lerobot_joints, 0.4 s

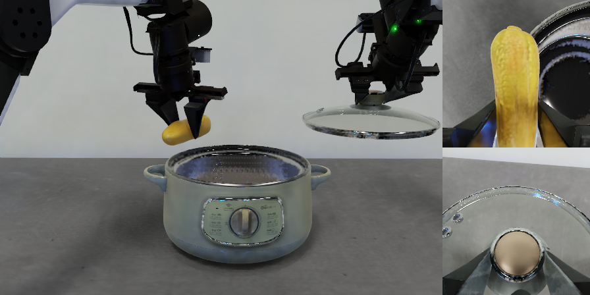R joints 6 86 75 -28 1 0, 444 -276 229, 75 3 -66, 5 -100 1, 46. L joints -32 121 123 -73 -3 -4, 413 53 177, 28 -13 -95, -46 -89 -2, 33. Camera -334 -15 334, 97 1 -24, 1 -100 0
{"right_j1.pos": 5.8, "right_j2.pos": 85.6, "right_j3.pos": 74.7, "right_j4.pos": -27.8, "right_j5.pos": 1.3, "right_j6.pos": 0.0, "right_grip.pos": 52, "left_j1.pos": -32.1, "left_j2.pos": 120.7, "left_j3.pos": 123.2, "left_j4.pos": -72.8, "left_j5.pos": -2.7, "left_j6.pos": -3.7, "left_grip.pos": 38}

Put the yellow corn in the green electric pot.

{"right_j1.pos": 5.8, "right_j2.pos": 85.6, "right_j3.pos": 74.7, "right_j4.pos": -27.8, "right_j5.pos": 1.3, "right_j6.pos": 0.0, "right_grip.pos": 1, "left_j1.pos": -39.1, "left_j2.pos": 120.1, "left_j3.pos": 115.9, "left_j4.pos": -65.2, "left_j5.pos": -3.1, "left_j6.pos": -3.3, "left_grip.pos": 0}
